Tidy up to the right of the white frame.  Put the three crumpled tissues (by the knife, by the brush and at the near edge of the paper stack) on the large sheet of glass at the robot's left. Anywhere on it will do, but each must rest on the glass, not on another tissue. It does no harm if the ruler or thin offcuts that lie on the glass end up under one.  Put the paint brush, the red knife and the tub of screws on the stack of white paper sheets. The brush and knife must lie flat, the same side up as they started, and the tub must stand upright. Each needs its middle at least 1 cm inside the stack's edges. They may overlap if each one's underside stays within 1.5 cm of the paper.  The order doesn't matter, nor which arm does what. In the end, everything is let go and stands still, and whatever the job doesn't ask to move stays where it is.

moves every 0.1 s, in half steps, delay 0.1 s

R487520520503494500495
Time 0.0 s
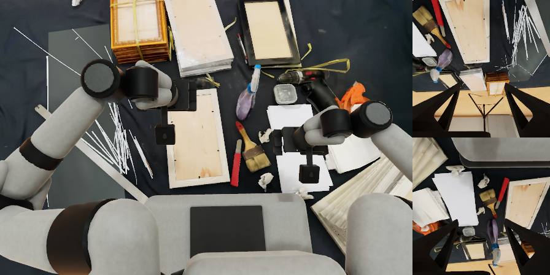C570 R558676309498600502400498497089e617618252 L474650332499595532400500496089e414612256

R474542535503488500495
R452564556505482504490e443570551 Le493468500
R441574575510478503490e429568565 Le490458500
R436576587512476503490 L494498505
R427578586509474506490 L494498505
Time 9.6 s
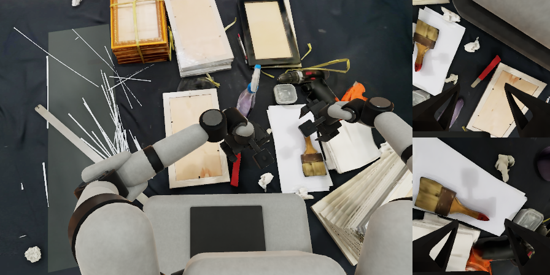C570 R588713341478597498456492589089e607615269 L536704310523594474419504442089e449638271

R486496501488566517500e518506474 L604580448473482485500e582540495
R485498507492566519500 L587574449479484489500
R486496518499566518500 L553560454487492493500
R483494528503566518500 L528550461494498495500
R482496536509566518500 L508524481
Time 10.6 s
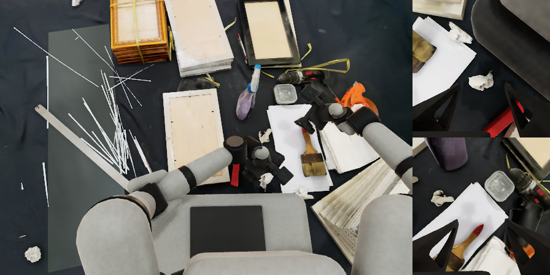C570 R584710357470585543571489570089e609622262 L552724298534587463427500432089e465649268

R475500539513566520500e470570487 L505496496
R472504536511564522500 L503496498
R474512535510560520500 L503496498
R475514539511558517500 L503498498
R481530535507536512500 L505496496
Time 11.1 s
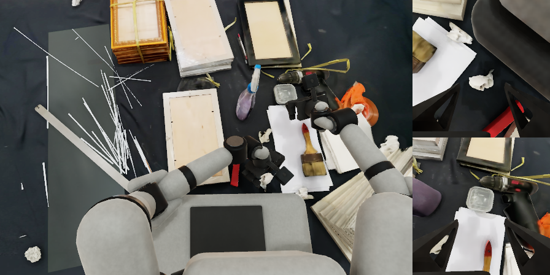C570 R581710368491575566598495519089e600636262 L553724298534587463426500432089e465649268

R477546530503516510500 L503498498
R489526521501504504500e463524514 L503498498
R491498514e484514502 L503496498
R491486512 L506496498
R494496502 L503498498
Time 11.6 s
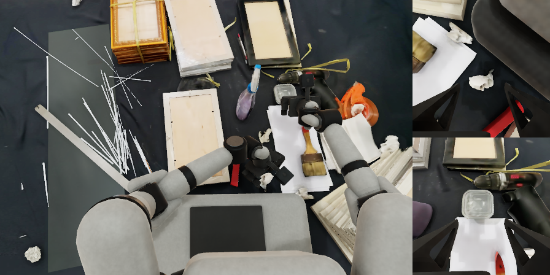C570 R580717371493575566599498512089e592643264 L553724298534587463426500432089e465649268

R496498501 L505496496
R497498502 L505496496
R496498501 L503498498
R497498502 L503498498
R497498502 L503496498
R497496502 L505496496
R494496502 L503498498
R496498501 L503498498
L503496498
L503496498
L503498498
L505498496
L503498498
L503496498
L505496496
L503498498
L503498498
L503496498
L505496496
L503498498
L503498498
R493516510500502500500 L506510495
R484530522 L511522494
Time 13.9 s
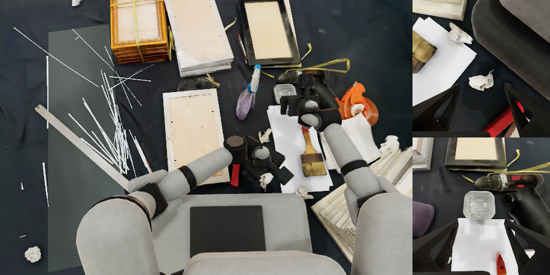C570 R579717372493575566599499512089e590643266 L553724298534587463426500432089e465649268

R483538533 L511532494
R487532543 L508532494
R490520543 L506524501
R492510536 L505516504
R490508530 L507510502
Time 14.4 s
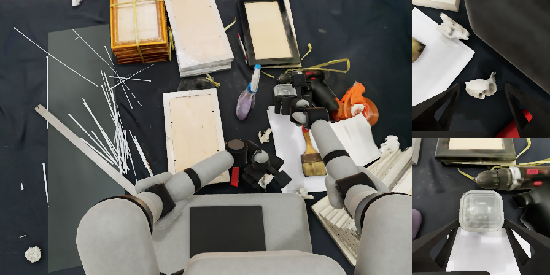C570 R577727378493575565599500511089e579642275 L553732297533587463426500433089e469650268

R494510525 L507506502
R493502518503500500460 L504500502500500500495
R493494513503500500460 L504498502500500500495
R496494508504500499460 L504498502500500500490
R500490510504500499460 L504496502499500498490
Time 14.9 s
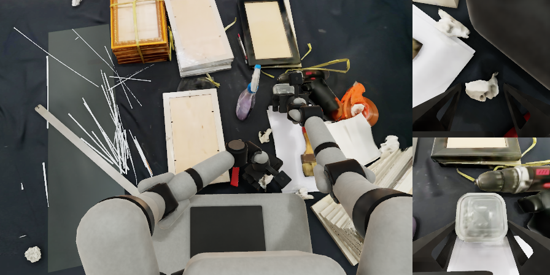C570 R575730380493575566599500511086e573640281 L554733297533587463426500433081e470650268

R504494505502500499460 L503498500499500498490
R504494505 L501498502500500500490
R502496503 L502498499500500500490
R502494506 L502496499499500498490
R504494505 L502498499499500498490
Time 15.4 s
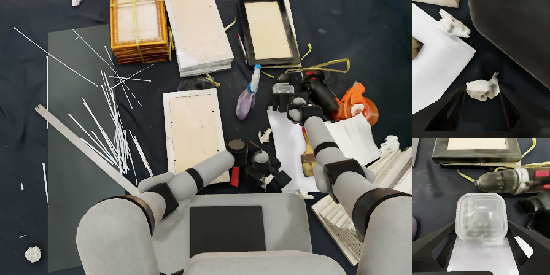C570 R575730381493575566599500511086e573640281 L554733297533587463426500433061e470650268

R504494505 L502498499499500498490
R504494505 L502498499500500500490
R502494506 L503498500500500500490
R504494505 L503498498499500498490
R504494505 L502498499499500498495
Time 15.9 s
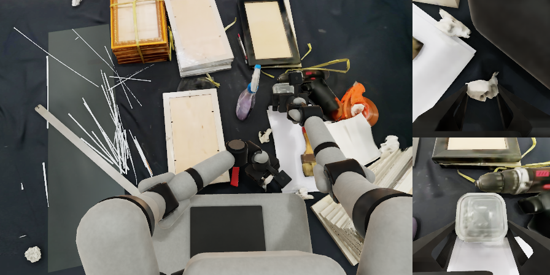C570 R575730381493575566599500511086e573640281 L554733297533587463426500433052e470650268

R504494505 L502498499500500500495
R504494505 L503496500500500500495
R504496505 L502498499499500498505
R501494504
R501494504
R502496503 L503496500
hold
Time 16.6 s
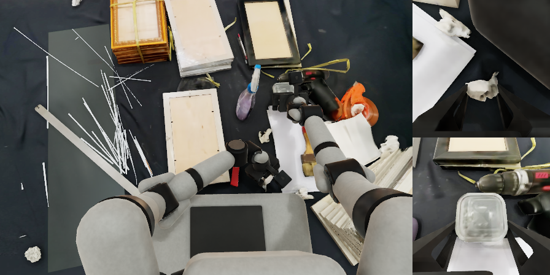C570 R575729381493575566599500511086e574640281 L554733297533587463426500433052e470650268

hold
hold
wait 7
R501478494 L500474503
R500456487 L499448506
R508466441502498499490 L473438518501498502500
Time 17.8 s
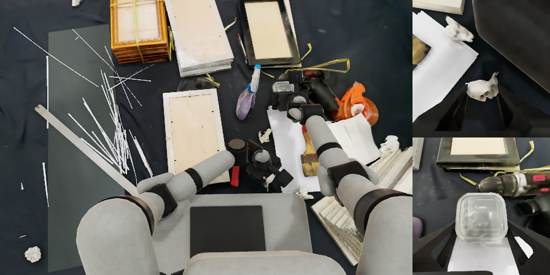C570 R573724381492574567599501512086e579641275 L556727298536586463427502432052e467649267

R517494394 L442444526501496504500
R518532368492496496490 L394470543499488506500
R514542376490496497490 L368490558501480504500
R512536433e514526442 L348502561502476506500
R503530480e483528475 L348502548501476504500
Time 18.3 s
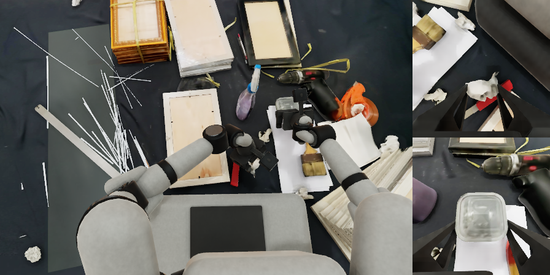C570 R576724359492574567599499513086e595645258 L532718310539586468436501423052e450644265

R496520498 L353500532500474503500
R492510496 L349500522500470503500
R496504498 L344506503500466503500e413470438
R499504498 L345512488500464503500e417466430
Re490514490 L346516476497464502500
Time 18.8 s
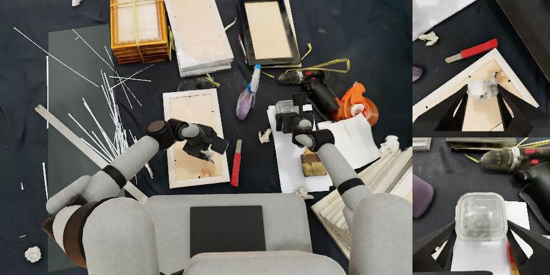C570 R576726359492574567599499513086e593648255 L496716316547586482460503408052e429635255

Re486516488 L348514475497464502500
R496504495 L344510483498462504500
R492504496 L347508484498464504500
L347508481497464502500
L346510479498464501500
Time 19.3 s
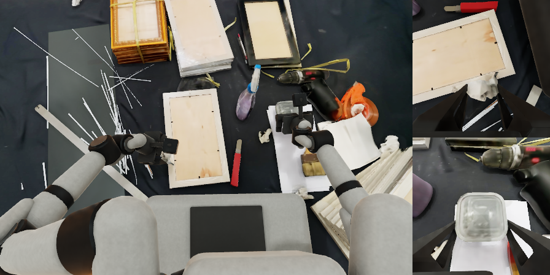C570 R576727359492574567599499513086e591650254 L460717313552586497492501400052e414624244

Re488514491 L342514477498464504500
Re486516488 L346514476498464504500
R495502496 L349514477500464503500
R494506495 L351514476498464501500
L352516474498466501500
